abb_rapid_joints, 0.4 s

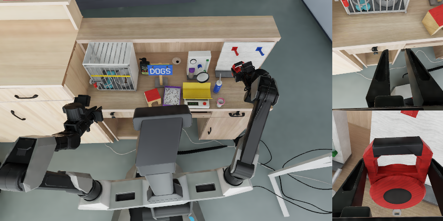R joints -23 138 -65 -70 32 -16, 539 -474 187, 97 14 -19, 18 -96 21, 66. L joints -11 81 -21 -33 0 0, 315 266 265, 82 -18 -55, -19 -98 4, 19. Camera -109 -16 997, 46 -3 -89, -10 -100 -2
T_ROB_R: MoveAbsJ [-23.2,137.9,-64.6,-69.8,32.3,-16.2], vmax, fine, tool0;
T_ROB_R: g_MoveTo 66.4;
T_ROB_L: MoveAbsJ [-11.1,80.5,-21.1,-33.1,0.0,0.0], vmax, fine, tool0;
T_ROB_L: g_MoveTo 19.4;

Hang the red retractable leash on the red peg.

T_ROB_R: MoveAbsJ [-18.3,140.2,-64.2,-81.4,17.4,-1.0], vmax, fine, tool0;
T_ROB_R: g_MoveTo 24.9;
T_ROB_L: g_MoveTo 19.9;
